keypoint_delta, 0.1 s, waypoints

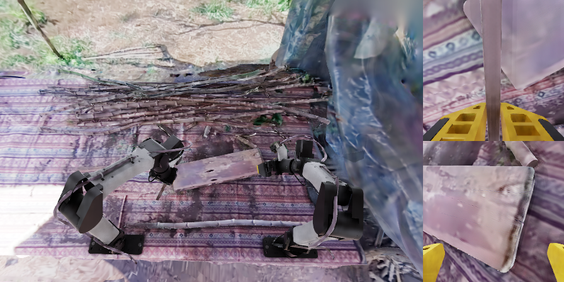R 253 900 413, -58 71 39, 79 39 47, 93. L -167 878 332, 1 100 0, 93 0 -37, 11. Camera 957, 1 86 51, 100 -1 0

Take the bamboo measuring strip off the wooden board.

R495512492495498490501508492 L443515495492500507500499479
